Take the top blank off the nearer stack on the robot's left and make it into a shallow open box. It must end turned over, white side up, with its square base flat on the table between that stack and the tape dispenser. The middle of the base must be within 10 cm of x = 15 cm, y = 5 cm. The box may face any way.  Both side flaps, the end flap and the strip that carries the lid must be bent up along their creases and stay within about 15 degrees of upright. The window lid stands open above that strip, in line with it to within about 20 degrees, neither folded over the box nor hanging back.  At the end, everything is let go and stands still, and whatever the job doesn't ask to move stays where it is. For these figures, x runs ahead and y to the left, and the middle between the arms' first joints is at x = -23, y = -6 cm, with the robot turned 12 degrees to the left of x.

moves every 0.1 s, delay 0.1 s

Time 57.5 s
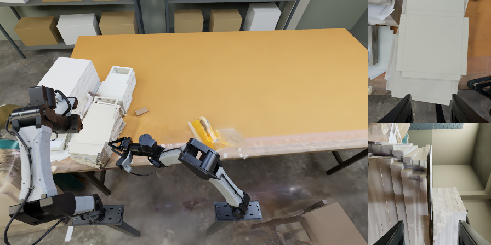C555 R419699354401503511497400501048 L397661356497588547600501504036

R493504491
R496504498
R494505503
R489506503
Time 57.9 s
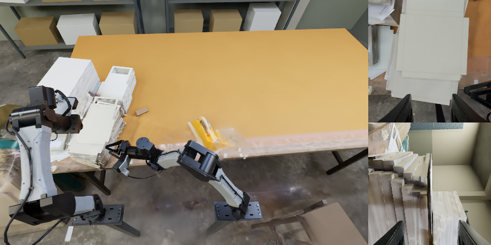C555 R417699350401503511497400501048 L397661356497588547600501504036

R486506503
R485512502
R487523500498500496500
R486530500497500494500
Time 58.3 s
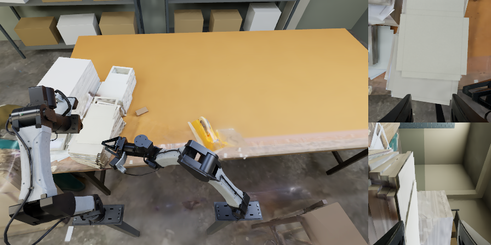C555 R414692352401496511503400498048 L397661356497588547600501504036

R485530500497500493500
R487528500497500493500
R491527499497500494500
R494529499497500494500
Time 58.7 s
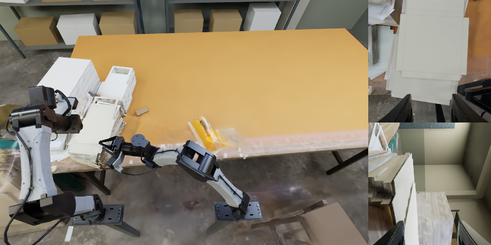C555 R411691352401497511503400498048 L397661356497588547600501504036

R494530499497500494500
R494530499497500494500
R495530499497500494500
R496527499497500494500
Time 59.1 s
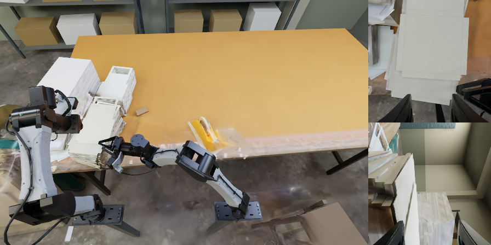C555 R411693352401498511502400499048 L397661356497588547600501504036

R498518499498500496500
R499506500
R500498501
R500496500
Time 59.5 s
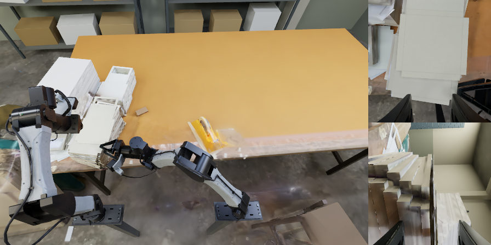C555 R410700352401504511496400501048 L397661356497588547600501504036

R500496500
R500496500
R500496500
R500497500
R500497500
R500497500
R500497500
R500497500
R500497500500500501482
R500496500500500501482
R500496500500500501460
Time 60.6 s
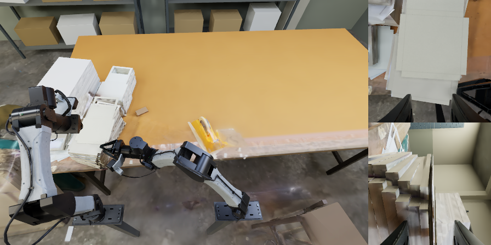C555 R410699352401503511497400501036 L397661356497588547600501504036

R500496500500500500470
R500496500500500500489
hold
hold
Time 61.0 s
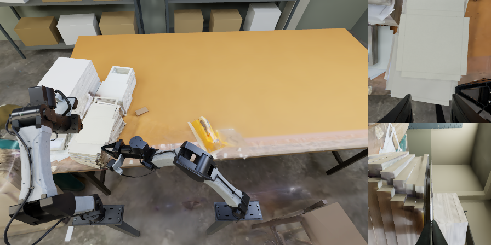C555 R410699352401502511498400501001 L397661356497588547600501504036

hold
R501500501
R501500503
R501499506
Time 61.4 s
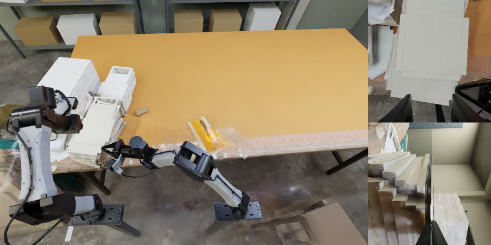C555 R410699352401503511497400501001 L397661356497588547600501504036

R501500508500501500500
R501500509
R501500510
R501502512
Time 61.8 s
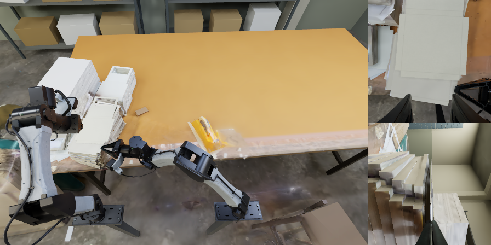C555 R410698352401503511497400501001 L397661356497588547600501504036

R502503512500502500500
R502506511
R502509509
R502509508
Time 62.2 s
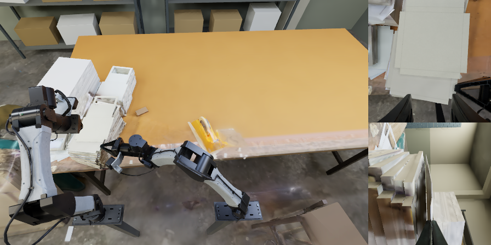C555 R409696353401501512499400500001 L397661356497588547600501504036

R502509507
R502509507
R502509507
R501508506
R501505503
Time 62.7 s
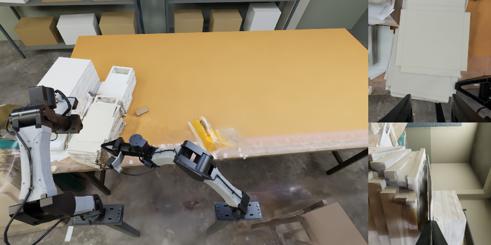C555 R410698354401502513498400501001 L397661356497588547600501504036

hold
hold
hold
hold
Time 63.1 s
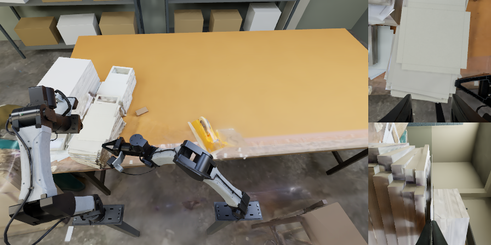C555 R410699355401503513497400501001 L397661356497588547600501504036

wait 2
R500499499500499500514
R500499499500499500514
R500500499500500500511
R500506499
R500506499
